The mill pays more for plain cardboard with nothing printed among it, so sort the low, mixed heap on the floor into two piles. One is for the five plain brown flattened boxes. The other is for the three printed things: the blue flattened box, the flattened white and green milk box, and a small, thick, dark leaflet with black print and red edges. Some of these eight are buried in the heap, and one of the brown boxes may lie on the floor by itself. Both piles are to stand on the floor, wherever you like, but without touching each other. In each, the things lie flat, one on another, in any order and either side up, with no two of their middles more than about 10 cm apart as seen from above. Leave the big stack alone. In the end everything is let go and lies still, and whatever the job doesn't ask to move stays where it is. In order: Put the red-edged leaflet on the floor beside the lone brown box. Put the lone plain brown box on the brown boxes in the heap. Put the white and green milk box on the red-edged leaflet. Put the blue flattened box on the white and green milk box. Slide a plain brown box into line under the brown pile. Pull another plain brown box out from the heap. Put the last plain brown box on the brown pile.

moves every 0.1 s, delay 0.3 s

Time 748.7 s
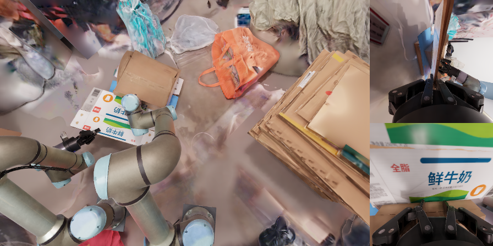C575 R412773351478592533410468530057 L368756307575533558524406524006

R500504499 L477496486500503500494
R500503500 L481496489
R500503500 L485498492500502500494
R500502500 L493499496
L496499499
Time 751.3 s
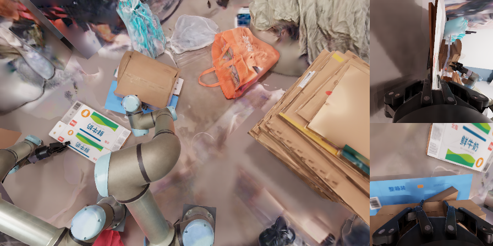C575 R412776351478592533410468530057 L302798296587528540523404517020

L477502489
L461497482
L456496477
L462490480
L474486485
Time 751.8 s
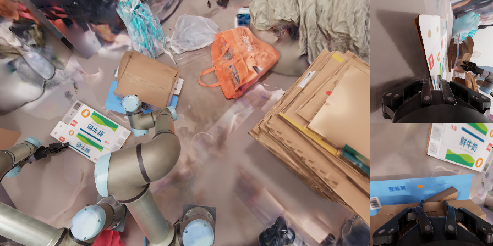C575 R412776351478592533410468530057 L296801294580546538542411519025

L490489493
L494493497
L499499500
hold
hold
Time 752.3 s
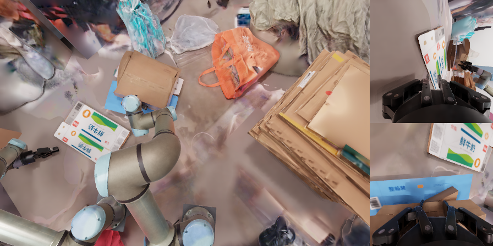C575 R412776351478592533410468530057 L284797287581545538541411519025

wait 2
R499500498 L511496504
R499500496 L522492507500499501500
R498500494 L543484515500497502500
R498499494 L554480519500496503500
R497498494 L566478524500496503500
R498498493501500500500 L568479526500497503500
R501499493503501499500 L570481528500496502500
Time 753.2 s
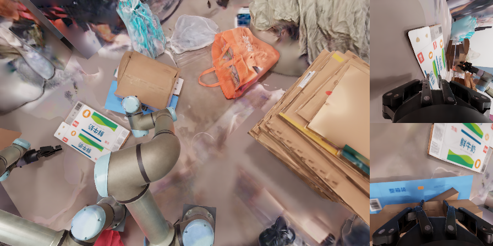C575 R412777350478592533410468530057 L293794290579547540542412520026

R503500494505501498500 L571483529501496501500
R505501494506501498500 L572487530501496500505
R505502494506500498500 L572489531502497499505
R505504493505500497500 L571492532502496498506
R505504494505500496500 L570495532503496497500
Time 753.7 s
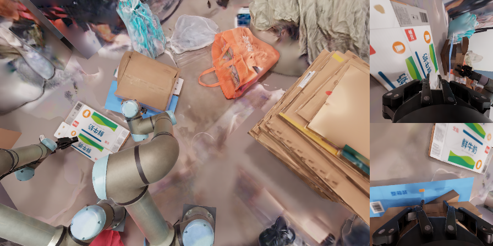C575 R412777347480591535410468530057 L321786301575550544544413522025

R505504494505500496506 L569500532503496496500
R505503494505500497506 L566502531504497496500
R504503495504500497507 L565505531504497496500
R504503495503501497500 L566507532504497495500
R503503496502501497500 L564509533504496495500
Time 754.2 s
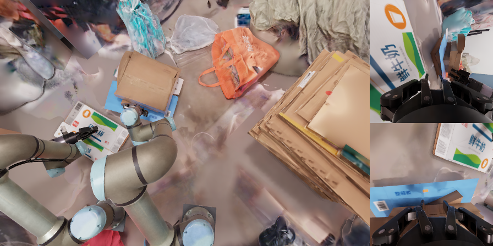C575 R414778344484588544409470527060 L355782317573545551541411520032

R503503496502500498500 L560510532504497495500
R502502497502500498500 L546509524504497496500
R502502497 L535508517503498496500
R501501498 L517505507
L508503503
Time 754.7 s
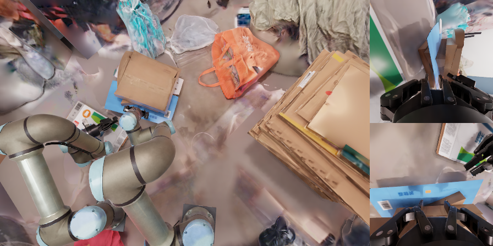C575 R416779343488587548408473527064 L383784332573536558533407515032

hold
hold
R500506504 L507504505
R500511508501501500500 L514508511499501501500
R500517514 L522512519
R500518515501502500500 L525514522
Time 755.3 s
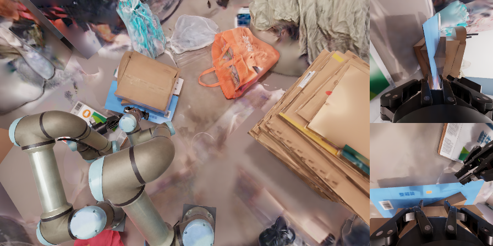C575 R416780342489587549407473527064 L389786335573533560531406514032

R499517514 L523513520499500501500
R499514512500502500500 L519512516
R500501507 L512499508500499498468
R501490504 L508487505500499493468
R501481500 L504478501500499491469
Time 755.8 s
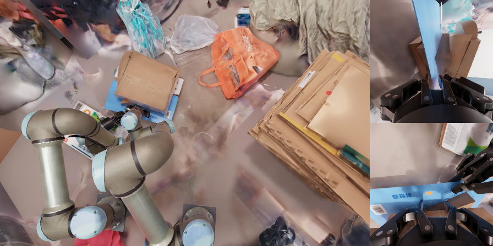C575 R416787347490586550408473528064 L398790343573534559532406514032

R500478501 L504477501499500491483
R500478501 L504476501500500491486
R500478501 L504476501500500491489
R500485501 L503485501500500494492
R500492501 L502493500500500498493
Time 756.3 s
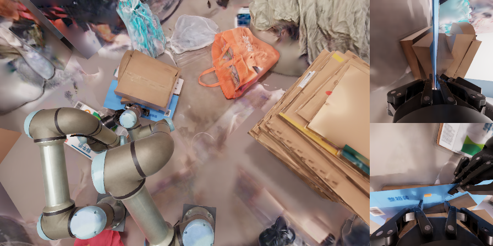C575 R416782348490586549408473529064 L401784345575527560523404515010

R500497501 L501498500500500500494
R500498501 L500499500500500500494
R500498501
hold
hold
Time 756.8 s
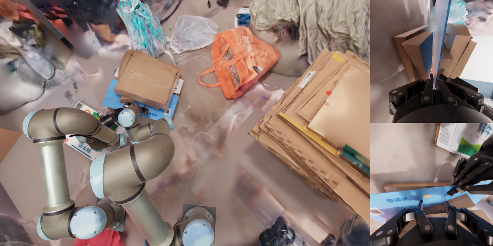C575 R416778349490586549408473529064 L402779346577522560516403515006

hold
R500496500 L494493492499501500494
R500493500 L487487484497502501494
R500491499 L475479470496504502494
R500493499 L469476463495504502494
R500500499 L461480456497505501494
R500507500 L459486455498506500494
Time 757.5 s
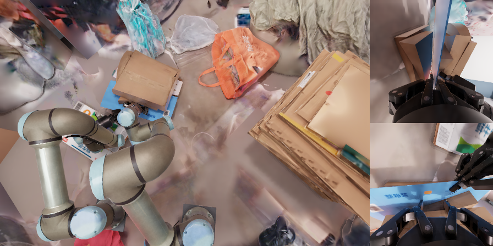C575 R416776349490586550408473529064 L399776342578524558517403518006

R500512500 L459493458499506500494
R500515499 L462493461499505500494
R500514499 L467496468500504500494
R500513499 L470496471500504500494
R500512499 L474497476500504500494
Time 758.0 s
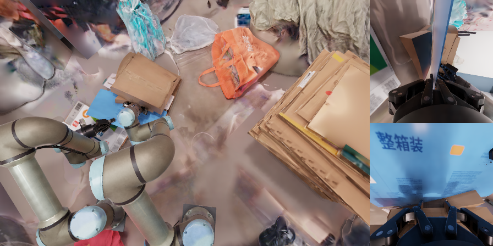C575 R416776349490586550408473529064 L384770325582528551520404520006

R501512499 L475496478500503501494
R500511499 L476497479501503501494
R500511500 L476498479500503501494
R500511500 L474498478500503500494
R500512499 L473497478500503500494
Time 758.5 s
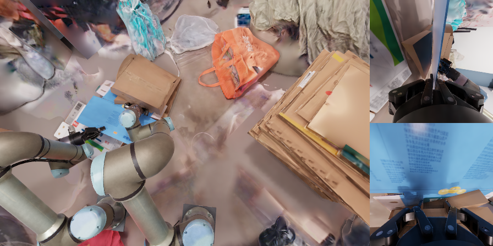C575 R416781349490586550408473529064 L369768311585528545521404520006

R501513499 L468497475500504500494
R501515499 L465496473500505501494
R500512499 L458496469500505501494
R501508499 L456495467500505500494
R501504500 L462496472499504500494
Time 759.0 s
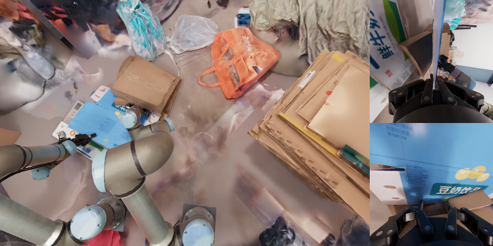C575 R416785349490586550408473529064 L357767301587528540522404519006

R501503500 L470497478499504500494
R501503499 L486500489
R500502499 L493500496
R500502499 L501501499
R500502500
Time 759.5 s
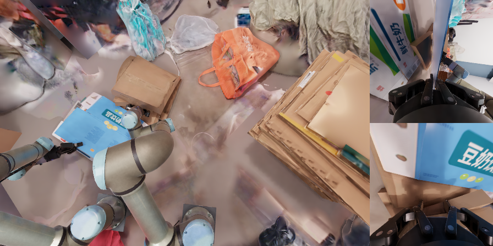C575 R416788349490586550408473529064 L342765290589529535524405519006

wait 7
R496496493499502499500 L489496498
R492491486498504498500 L477491495500502500495
R480484479496509497486 L455488492501503500495
R471481478496512496486 L443487489501505500495
R454485489494517494475 L430494486501505500495
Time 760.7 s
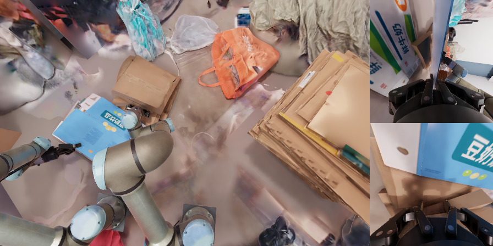C575 R415788348492587549408474530064 L338765288590529533524405518005

R445491501493520493487 L426499485500505500495
R437495510492522493476 L423505485500505500495
R440499508491522493487 L423505485500505501495
R448499512492519493484 L429505485500506501495
R457500517493516494495 L433504486500505500495
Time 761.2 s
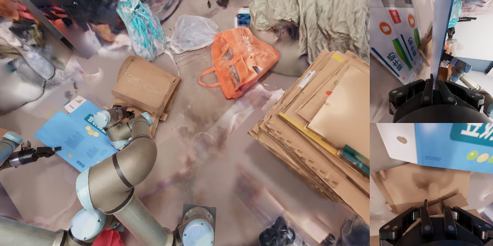C575 R398782343510591541416485553038 L310761283592529527525404516005

R471501516496511496494 L449503490500504500495
R479501512497508498500 L461503492
R490501505499503499500 L482501496
R495501502 L492501498
R500501498
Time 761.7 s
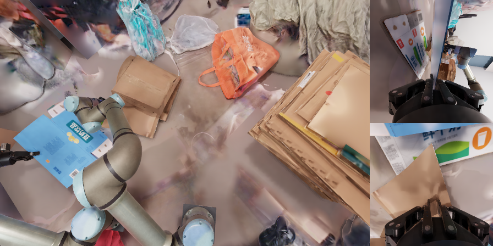C575 R378782350527593527432499573020 L281763277594529520527405514005

hold
hold
hold
hold
R505502505
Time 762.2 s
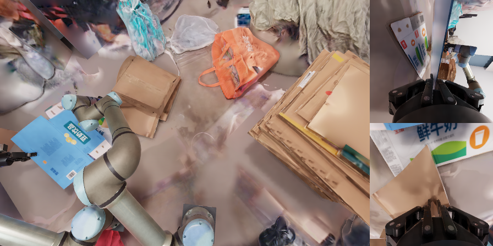C575 R376782350528593525433500575020 L278764276594529520527405514005

R511504510
R516506514
R517508513
R515508513
R515507514
R514506514
R514505514
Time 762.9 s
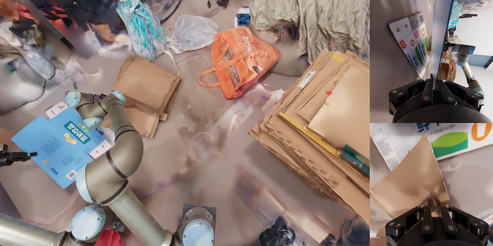C575 R380783354528593526433499574020 L278764276594529520527405514005

R514504514
R514504515
R514504515
R514505515
R514505514
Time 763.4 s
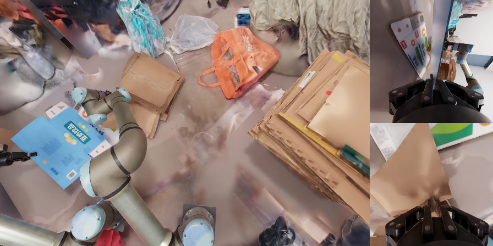C575 R386784360528593526433499574020 L278764276594529520527405514005

R514505515
R514504514
R513504514
R509504509
R505503505
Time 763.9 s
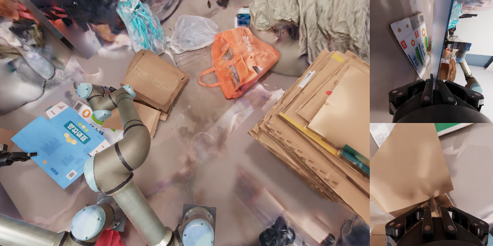C575 R392785367528593526433499574020 L278764276594529520527405514005

R502503501
R502502500
R502502500
R502502500
hold
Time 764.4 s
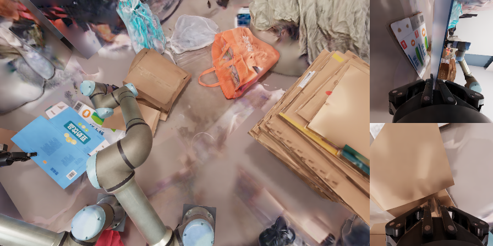C575 R394786370528593526433499574020 L278764276594529520527405514005

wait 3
R500504501498499501500
R500508501496498503500
R500511501495496505500
R500510501495496505500
R500510501496496505500
R500509501495497505500
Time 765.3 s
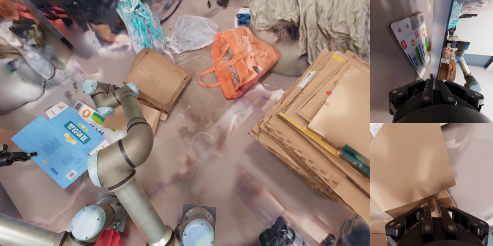C575 R395788370526594523432500573020 L278764276594529520527405514005

R500506500497498503510
R500503500498499501510
R499500500500499500510
hold
R498500500
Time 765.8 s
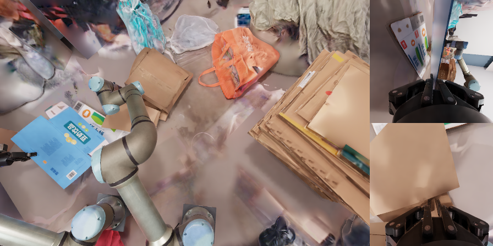C575 R395792370518597518429500570025 L278764276594529520527405514005

hold
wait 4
R498488498500502500500
R496476497501504501500
R484465491502513503510
R473463487503520505510
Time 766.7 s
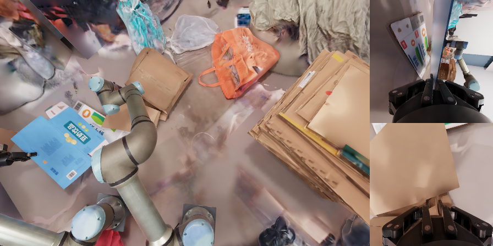C575 R395792370518597518428500570030 L278764276594529520527405514006

R457479479503531508521
R450493476505537509512
R445506473505542510524
R446510471504542510513
R446510471504542510524
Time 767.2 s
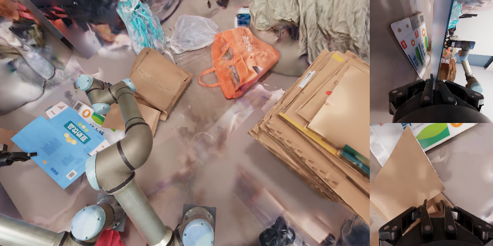C575 R384781365517597517451493587046 L278764276594529520527405514006

R445509471505542510513
R457525479504536508520
R470539487503529507509
R487543495502518505511
R493535498501512503500
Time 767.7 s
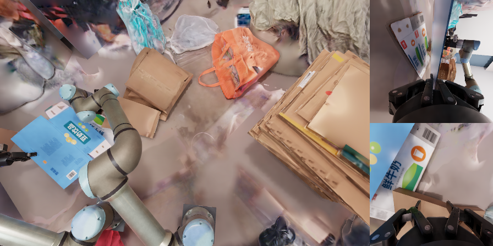C575 R361784353512598515510484598075 L278764276594529520527405514005

R499519500500505501500
R500510500
hold
hold
hold
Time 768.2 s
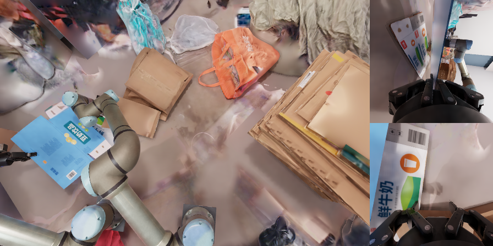C575 R353798350509598515539483590087 L278764276594529520527405514006

hold
R508503498
R516507495501501501500
R524507492
R525503491502502501500
R528500489502503499500
R531499487503504498500
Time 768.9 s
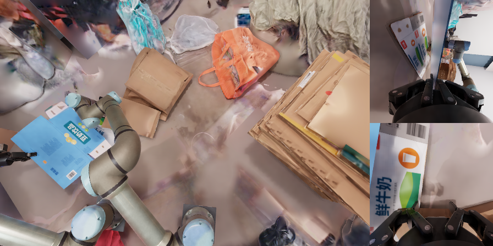C575 R356801349510599514540483590087 L278764276594529520527405514006

R533498487502505497500
R533498487502505498500
R532498487501504499500
R532499486
R531499486
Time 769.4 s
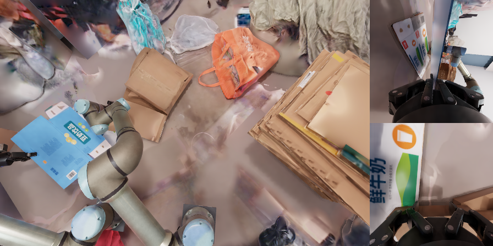C575 R369802343511598517544480588087 L278764276594529520527405514006

R532500486
R532500486499500500500
R532500486
R531500486
R532500485499500500500
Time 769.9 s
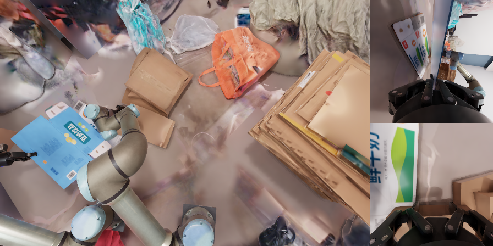C575 R385802336513598517547479586087 L278764276594529520527405514006

R532500485
R532500486498500501500
R531500486
R531500486
R529500487
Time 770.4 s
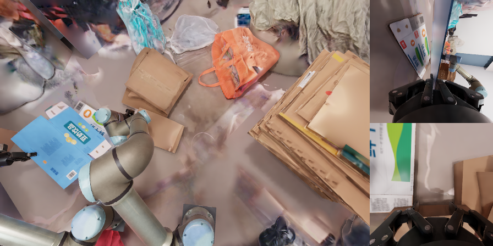C575 R399803329513598515547481586087 L278764276594529520527405514006

R527500488499500500500
R516499494
R507498498
R500498501
hold
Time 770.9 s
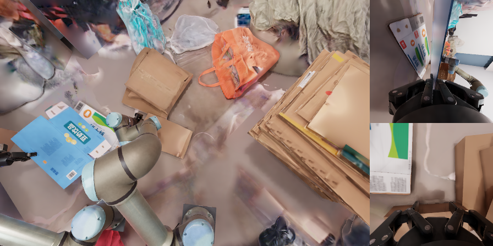C575 R411804323512598514547482586087 L278764276594529520527405514006

hold
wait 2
R498491501 L506506505500499497495
R496482501500499501500 L513513509501498495495
R498466500499498502500 L525527518502495492495
R500458498499498503500 L533535522502494490495
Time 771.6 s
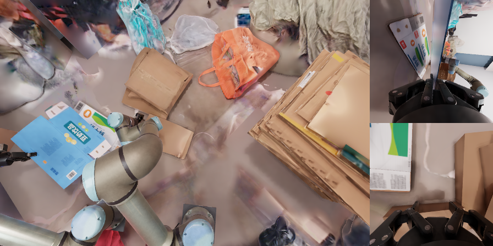C575 R413803323512598513547483586087 L278764276594529520527405514006

R524469489498498504500 L540544527502493489495
R543488481498498504500 L542547528502494489495
R560504475498497504500 L537549525501496496495
R558505476499497504500 L531547521500498502494
R559506475499497504500 L517539510499500511514
